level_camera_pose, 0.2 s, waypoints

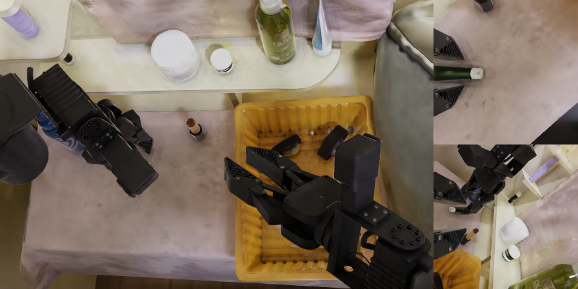R -108 707 201, -73 34 59, 67 54 51, 35. L -312 835 257, -1 100 1, -75 0 -66, 36. Camera 866, -19 93 30, 98 20 0
R473677300427534559567554551035 L422709314499600501425500434036

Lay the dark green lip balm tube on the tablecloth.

R473677300427534560567554551036 L422710314500600500425500434036
